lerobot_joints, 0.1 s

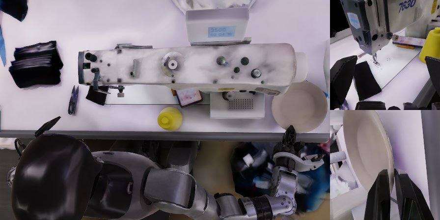R joints 15 -32 -61 37 112 60 -5, 110 -447 42, 78 -24 -58, -55 19 -82, 6. L joints 62 19 34 -42 -41 -23 -67, 89 156 187, 71 -69 -16, -70 -70 -9, 81. Camera 161 -207 863, -1 15 -99, 3 -99 -15
{"right_j1.pos": 14.6, "right_j2.pos": -32.4, "right_j3.pos": -61.1, "right_j4.pos": 36.8, "right_j5.pos": 111.9, "right_j6.pos": 59.8, "right_j7.pos": -5.1, "right_grip.pos": 7, "left_j1.pos": 62.2, "left_j2.pos": 18.6, "left_j3.pos": 33.6, "left_j4.pos": -41.8, "left_j5.pos": -40.7, "left_j6.pos": -22.7, "left_j7.pos": -67.4, "left_grip.pos": 99}

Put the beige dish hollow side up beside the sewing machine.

{"right_j1.pos": 15.2, "right_j2.pos": -33.8, "right_j3.pos": -61.5, "right_j4.pos": 38.4, "right_j5.pos": 112.0, "right_j6.pos": 60.9, "right_j7.pos": -4.7, "right_grip.pos": 0, "left_j1.pos": 62.2, "left_j2.pos": 18.7, "left_j3.pos": 33.5, "left_j4.pos": -41.7, "left_j5.pos": -40.7, "left_j6.pos": -22.7, "left_j7.pos": -67.4, "left_grip.pos": 100}
